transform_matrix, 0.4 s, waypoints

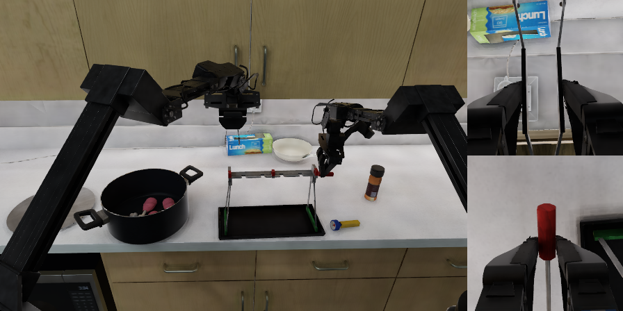R 590 -262 109, 5 0 -100, -100 8 -5, 14. L 647 22 287, 67 -1 -74, 1 100 0, 31. Camera -189 44 591, 88 -3 -47, -3 -100 0
right matrix: -0.080 -0.996 0.046 0.590 -0.997 0.080 -0.003 -0.262 0.000 -0.047 -0.999 0.109; gripper: 0.014
left matrix: -0.740 0.014 0.672 0.647 0.014 1.000 -0.006 0.022 -0.672 0.005 -0.740 0.287; gripper: 0.031

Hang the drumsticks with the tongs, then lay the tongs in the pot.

right matrix: -0.080 -0.996 0.045 0.590 -0.997 0.080 -0.003 -0.262 -0.001 -0.045 -0.999 0.109; gripper: 0.000
left matrix: -0.740 0.009 0.672 0.647 0.010 1.000 -0.003 0.039 -0.672 0.004 -0.740 0.290; gripper: 0.028
